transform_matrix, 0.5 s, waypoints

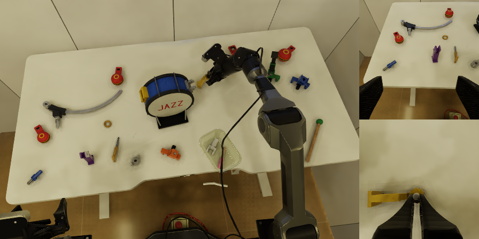R 569 -172 29, 35 37 -86, 71 -70 -1, 7. L 98 316 202, 81 8 -59, 8 -100 -2, 100. Camera -7 -15 868, 43 -3 -90, -7 -100 -1
right matrix: 0.607 0.714 0.348 0.569 0.612 -0.700 0.368 -0.172 0.506 -0.011 -0.862 0.029; gripper: 0.007
left matrix: 0.586 0.083 0.806 0.098 0.033 -0.996 0.079 0.316 0.810 -0.020 -0.587 0.202; gripper: 0.100

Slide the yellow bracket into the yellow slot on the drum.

right matrix: 0.606 0.717 0.345 0.568 0.617 -0.697 0.366 -0.169 0.503 -0.009 -0.864 0.034; gripper: 0.000
